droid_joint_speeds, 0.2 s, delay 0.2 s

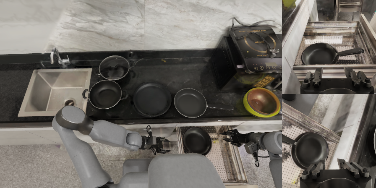R joints -150 30 121 117 11 32 -71, 277 -422 482, 30 34 -89, 82 39 42, 29. L joints 140 60 -75 -128 -77 2 -9, 241 -124 380, -1 -77 -64, -100 0 1, 51. Camera 74 54 1447, 46 0 -89, -2 -100 -1

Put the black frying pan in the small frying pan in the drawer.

[0.03, -0.15, 0.06, 0.00, -0.04, -0.04, 0.00, 0.68, 0.00, 0.00, 0.00, 0.00, 0.00, 0.00, 0.00, 0.41]
